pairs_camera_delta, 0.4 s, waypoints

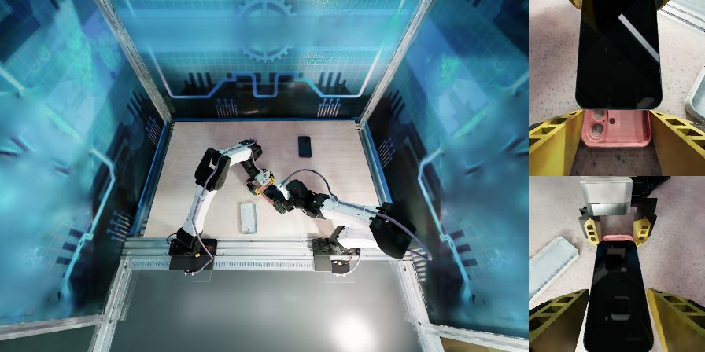R 81 101 977, -46 -3 89, 70 -62 35, 71. L 5 64 1068, 53 78 34, -69 62 -36, 74. Camera 972, -1 -50 -87

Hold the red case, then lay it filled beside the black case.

R: position x=-7 y=+0 z=+14 rotation rx=+0.2 ry=-0.6 rz=-0.1 grip=-7 | L: position x=-5 y=+3 z=+8 rotation rx=+1.0 ry=-1.5 rz=+1.3 grip=-42
